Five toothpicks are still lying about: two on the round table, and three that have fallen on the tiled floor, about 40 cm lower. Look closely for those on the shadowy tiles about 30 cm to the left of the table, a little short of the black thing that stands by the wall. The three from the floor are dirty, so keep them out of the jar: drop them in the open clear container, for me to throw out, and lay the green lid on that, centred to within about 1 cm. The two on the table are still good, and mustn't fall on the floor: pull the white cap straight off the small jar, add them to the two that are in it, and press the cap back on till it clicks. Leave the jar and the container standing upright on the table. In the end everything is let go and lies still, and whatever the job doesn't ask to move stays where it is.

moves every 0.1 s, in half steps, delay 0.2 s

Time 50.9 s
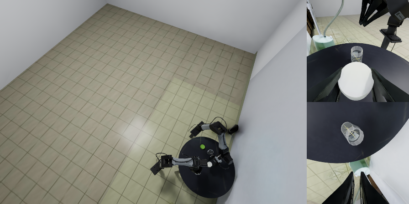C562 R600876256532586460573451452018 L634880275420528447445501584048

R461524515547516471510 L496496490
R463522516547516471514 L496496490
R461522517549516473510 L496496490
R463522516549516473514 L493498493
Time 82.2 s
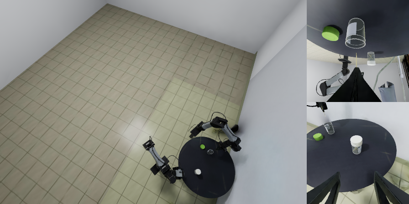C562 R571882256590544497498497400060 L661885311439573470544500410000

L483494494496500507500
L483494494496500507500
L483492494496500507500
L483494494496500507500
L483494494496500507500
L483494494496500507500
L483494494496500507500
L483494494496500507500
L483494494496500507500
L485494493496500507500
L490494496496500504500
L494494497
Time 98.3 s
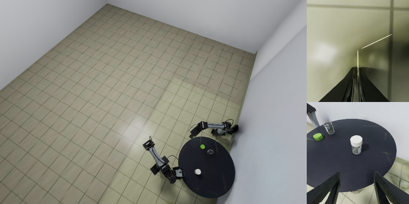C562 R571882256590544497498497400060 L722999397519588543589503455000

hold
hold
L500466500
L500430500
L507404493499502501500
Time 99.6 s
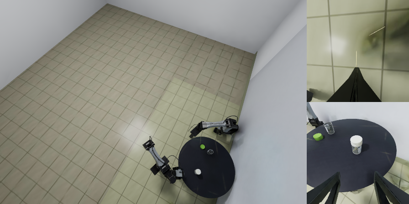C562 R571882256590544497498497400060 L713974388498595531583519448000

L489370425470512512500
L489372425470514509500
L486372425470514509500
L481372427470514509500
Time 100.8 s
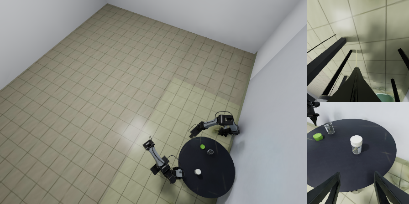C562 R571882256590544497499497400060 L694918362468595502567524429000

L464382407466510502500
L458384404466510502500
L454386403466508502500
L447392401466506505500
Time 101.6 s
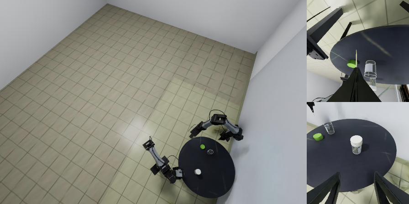C562 R571882256590544497499497400060 L677888337455588485553513416000

L460446438477500508500
L459450437476500509500
L452454432474504514500
L440452419471508516500
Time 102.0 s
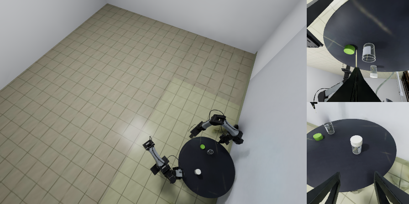C562 R571882256590544497499497400060 L671883328450584480550509414000

L455458438477504514500
L458472441478502515500
L459484442480502516500
L455490441481504518500
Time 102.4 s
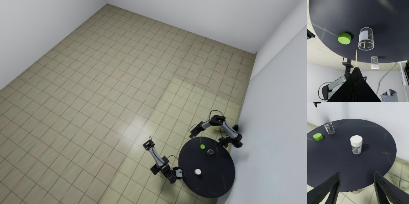C562 R571882256590544497499497400060 L663879318443578475544504410000

L459494448484504518500
L463494458485502517500
L471492470488500514500
L476500481493498513500
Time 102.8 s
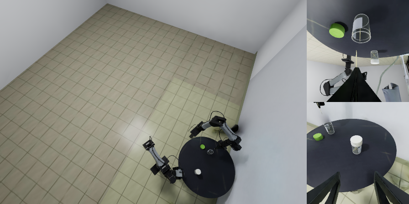C562 R571882256590544497499497400060 L659880312439574473540500408000

L483508488496498510500
L482514492497498508500
L483514494498498510500
L482512495498500510500
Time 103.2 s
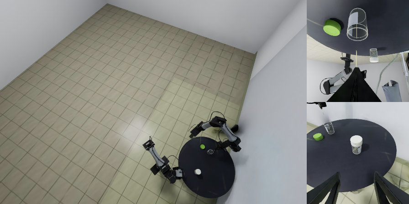C562 R571882256590544497499497400060 L658882310438573471540498409000

L483514494497500508500
L483510494497500508500
L482504495497500508500
L482498495497500508500
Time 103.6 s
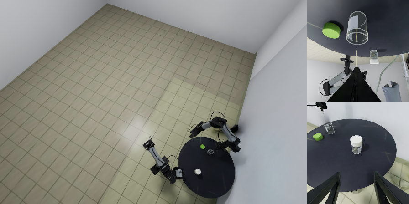C562 R571882256590544497499497400060 L658884310438573472541499409000

L483498494496500507500
L483498494496500507500
L483496494497500508500
L483496494497500508500
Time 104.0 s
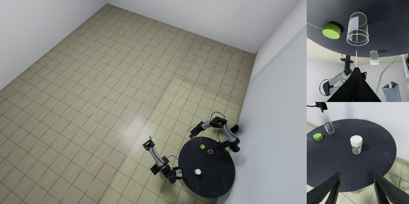C562 R571882256590544497499497400060 L658885310438573472540499409000

L485496493496500507500
L485496493496500507500
L485496493496500507500
L485496493496500507500
L485496493496500507500
L485496493496500507500
L485496493496500507500
L487496495497498506500
L492496497
L496496498
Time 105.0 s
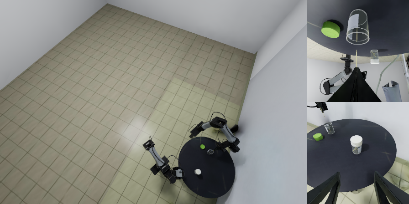C562 R571882256590544497499497400060 L656885310436571471540500409000

L497496500
L497496500
hold
hold
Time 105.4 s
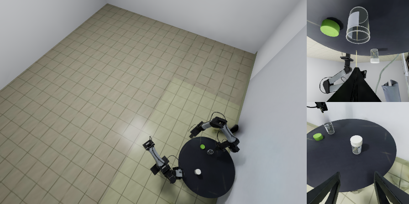C562 R571882256590544497499497400060 L656885310435570471541500409000

hold
hold
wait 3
L501508499
L501522499
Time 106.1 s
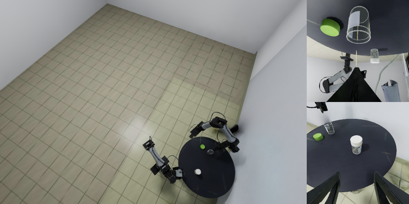C562 R571882256590544497499497400060 L656885310435570471541501409000

L500538500
L499550501
L497550503
L497548503504500504500
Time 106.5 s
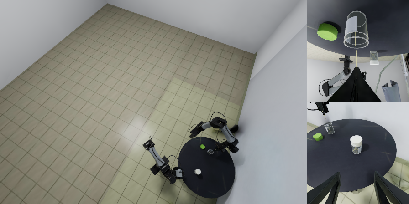C562 R571882256590544497499497400060 L656890309437571469541497409000

L497536503506500506500
L497528503506500506500
L499520501
L499516501
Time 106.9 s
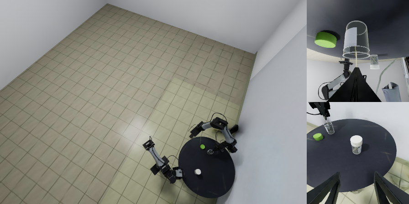C562 R571882256590544497499497400060 L656895309436571469541497409000

L499512501503502503514
L499512501503502503514
L499512501503500503510
L499512501
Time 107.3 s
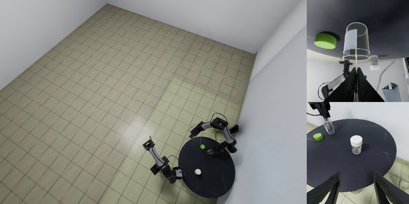C562 R571882256590544497499497400060 L656895309436571469541497409014

L500510503
L500508503
L501472501
L500434500
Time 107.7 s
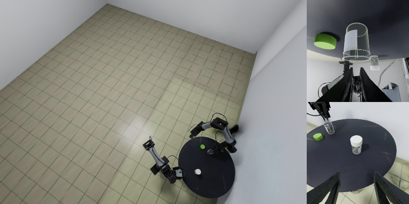C562 R571882256590544497499497400060 L655896309436570470541498409014

L521424508499502493500
L546428511491502481500
L561460533491504476500
L578488550492504469500
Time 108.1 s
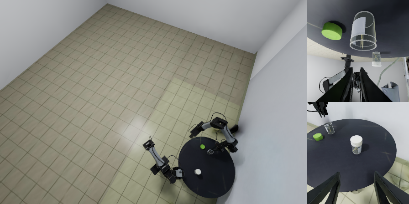C562 R571882256590544497499497400060 L655887311434570472541502409014

L581504561495508466500
L558502547498510472500
L554510551499512473500
L555516558501512472500
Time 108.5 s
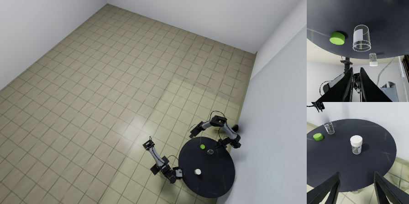C562 R571882256590544497499497400060 L666886319443576469543495410014

L566522572502510470500
L547518558502512476500
L545526556503512477500
L548534562505514476500
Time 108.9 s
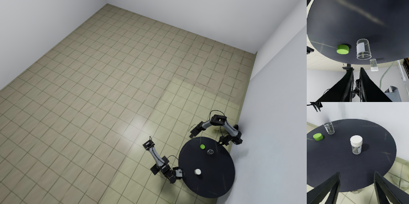C562 R571882256590544497499497400060 L673888326449581470542492409014

L558542572506512475500
L541530558508512482500
L538536558509512483500
L545546559509512483500
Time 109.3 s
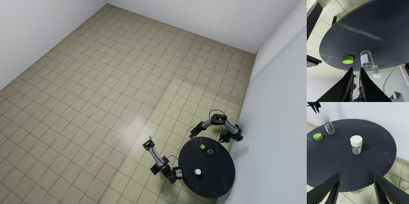C562 R571882256590544497499497400060 L680892334457585471539488409014

L553556571510512482500
L535544557510512488500
L531550556510512490500
L538556558510512488500
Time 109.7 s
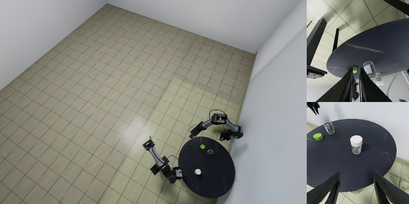C562 R571882256590544497499497400060 L687897341464589473536486408014

L545568568512512489500
L528550556511512495500
L527552554512512492507
L534560556512512489507
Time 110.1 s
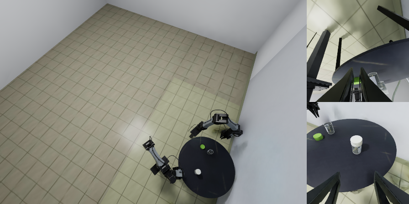C562 R571882256590544497499497400060 L693905347471592475533485407016

L537572565512512489500
L521556554511512495500
L520554553511512495500
L527560554512512489500
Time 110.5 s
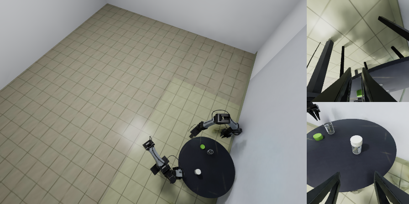C562 R571882256590544497499497400060 L699913353476594477530485406021

L532576563512512489500
L514558553513510496500
L514558553513512496507
L521564554512512492507
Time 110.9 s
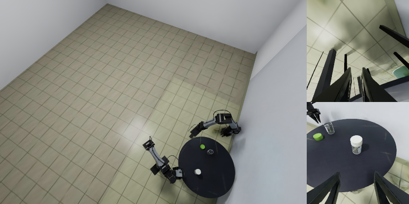C562 R571882256590544497499497400060 L704921358483596479526484405021

L527576563513512490500
L507558551511510497500
L507558551513512496500
L517566553513512490500
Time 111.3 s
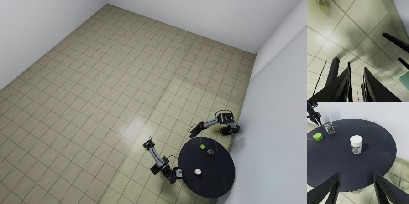C562 R571882256590544497499497400060 L710930363491598482522484404027

L520580561513512490500
L502562551513510499500
L503562552513510499506
L513566554514510492506
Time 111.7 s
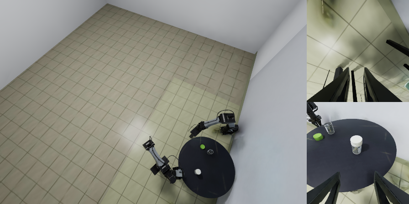C562 R571882256590544497499497400060 L713939368497599484519485403027

L515580563513510490500
L499562551511510497500
L497562549513510499500
L509568553513510493500
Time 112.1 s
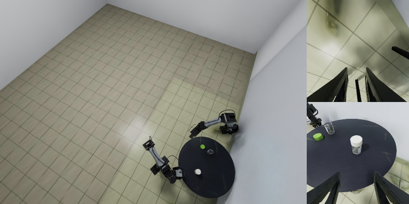C562 R571882256590544497499497400060 L718948374504599486515486402032

L514582561514510489500
L502562551513508496500
L503560550513510496500
L517564553513510490500
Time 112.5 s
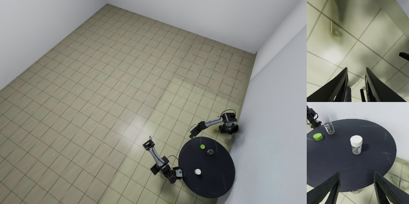C562 R571882256590544497499497400060 L721957379511599489512487401032

L523578561513510488500
L514560550512508492500
L523556550512508489500
L534560553513510485500
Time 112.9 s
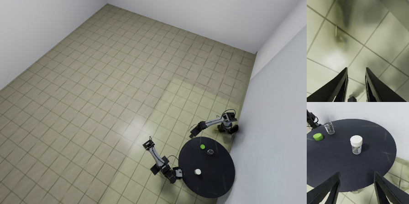C562 R571882256590544497499497400060 L723966384518598491508489401032

L537574562513510482500
L516558548512508492500
L513560546510508490500
L527564549512510483500
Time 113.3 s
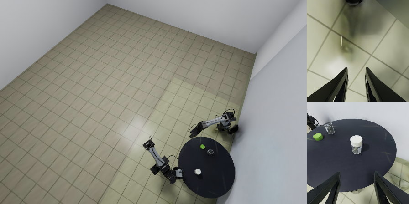C562 R571882256590544497499497400060 L727975390527596494505492400032

L531576559513510479500
L512560544509508489500
L505562537509510492500
L515560536510510488500
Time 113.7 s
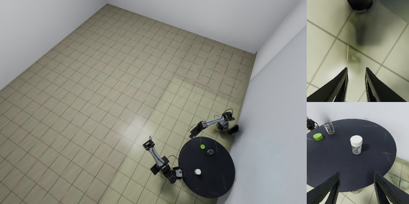C562 R571882256590544497499497400060 L731984396537593497502496400032

L515564539509510486500
L502562534507508490500
L499550528507506493500
L501542518506506497500
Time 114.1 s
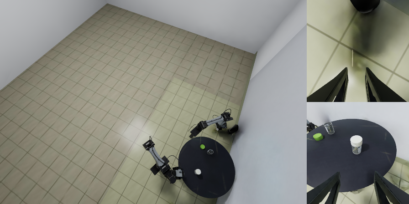C562 R571882256590544497499497400060 L734992400544590499499499400032

L501536516504504499500
L501534516
L497534514
L494534514
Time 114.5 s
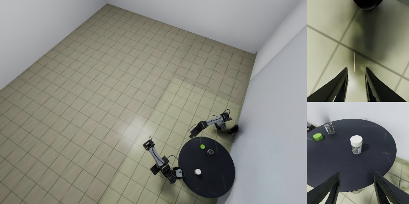C562 R571882256590544497499497400060 L734996401546589498497500400032

L497532514
L497532514
L497526514
L495522515
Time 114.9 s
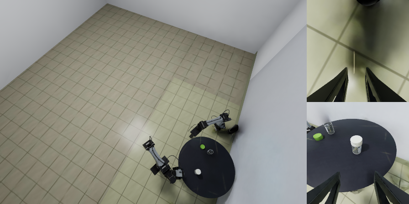C562 R571882256590544497499497400060 L734999401546589498497500400032

L495516515
L497514514
L497516514
L497514514
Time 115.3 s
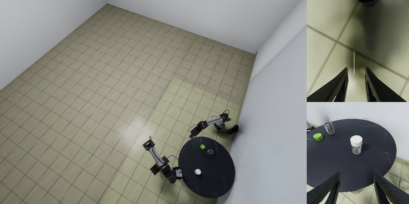C562 R571882256590544497499497400060 L734999401546589498497500400032

L495516515
L495516515
L495516515
L495516515
L495516515
L494512511
L497506506
hold
L503500503
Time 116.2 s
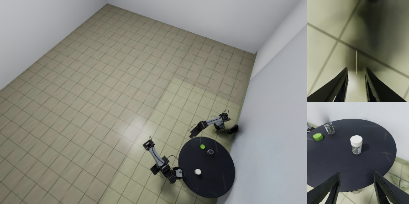C562 R571882256590544497499497400060 L733999402546589499497500400032

L503500503
hold
hold
hold
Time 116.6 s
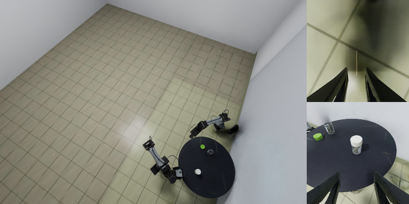C562 R571882256590544497499497400060 L734999402546589499496501400032

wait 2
L500508503
L500512503
L500516503
L499518501501502501500
L499518501
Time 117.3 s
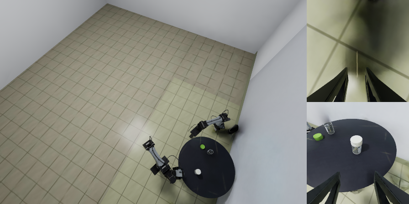C562 R571882256590544497499497400060 L734999402546589499496501400032

L499518501
L497518500
L496518501
L494518500
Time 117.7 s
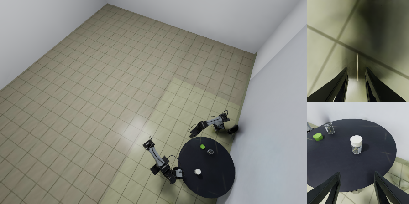C562 R571882256590544497499497400060 L735999403547588499495502400032

L493520498
L493514498
L493514498
L494514500
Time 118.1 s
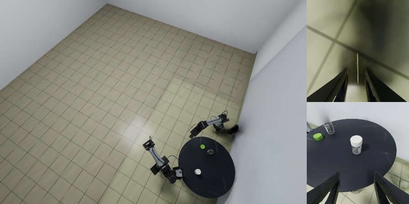C562 R571882256590544497499497400060 L735999403547588499495502400032

L492516500
L487516498
L500500500500500500500
L500500500
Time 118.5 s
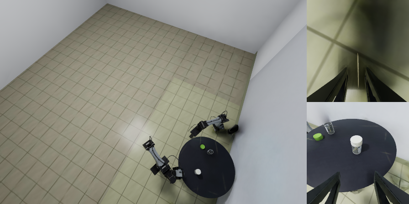C562 R571882256590544497499497400060 L736999403548588499495502400032

hold
hold
L499500501500500500468
L499500501500500500468
L499500499500500500490
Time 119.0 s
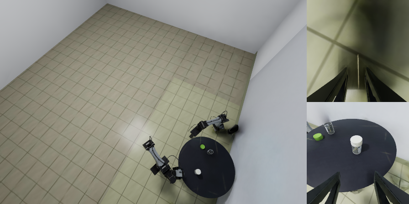C562 R571882256590544497499497400060 L736999403548588499495502400005

hold
hold
hold
L497466500
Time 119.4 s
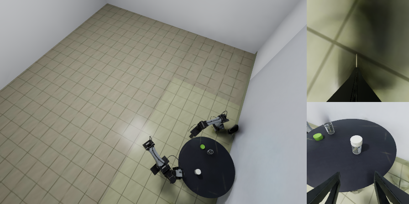C562 R571882256590544497499497400060 L736999403548588499495502400000

L497432500
L500404494498498504500
L528384498499496501500
L529366481496492510500
L507360458491486520500
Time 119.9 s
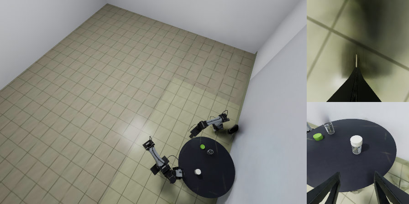C562 R571882256590544497499497400060 L731999401541591498496500400000

L487360437490482524500
L480362433491480525500
L473366437492478524500
L470366437494476522500
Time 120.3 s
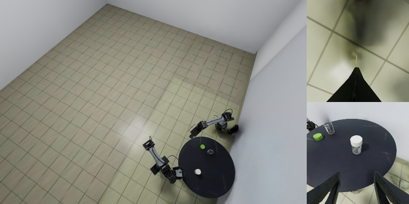C562 R571882256590544497499497400060 L726980391524597494501493400000

L470366437492476521500
L472366436494478520500
L472368436492478518500
L469368433491478517500
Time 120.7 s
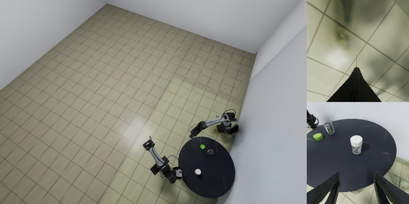C562 R571882256590544497499497400060 L719963382509599491509490401000

L463370433491478517500
L461372430491478517500
L457374425490476515500
L452376424490476515500
